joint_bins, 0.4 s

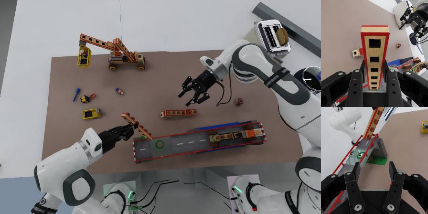R joints -9 33 35 -82 49 90 -89, 507 16 271, -56 74 -36, 82 46 -33, 57. L joints -43 -58 28 -163 -22 150 0, 396 250 288, 46 -68 -57, -20 -71 68, 31. Camera 324 140 934, 23 -2 -97, -5 -100 1

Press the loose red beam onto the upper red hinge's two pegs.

129 128 127 128 128 128 128 165 87 137 148 137 125 153 164 0
